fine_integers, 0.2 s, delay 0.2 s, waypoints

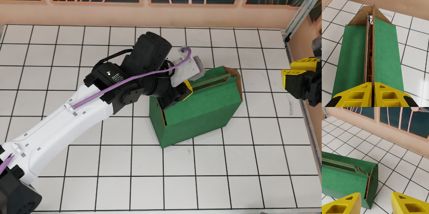R 332 -325 361, 71 52 -48, 59 -81 0, 30. L 344 -107 265, 26 -74 -62, -94 -33 0, 3. Camera 1 -4 859, 44 -5 -90, -3 -100 5
33226,-32470,36139,-23354,-7573,-13871,2983,34370,-10731,26468,19998,-14180,9633,258

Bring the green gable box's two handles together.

33236,-32398,36124,-23381,-7522,-13853,2639,34215,-10756,26136,20013,-14207,9496,0
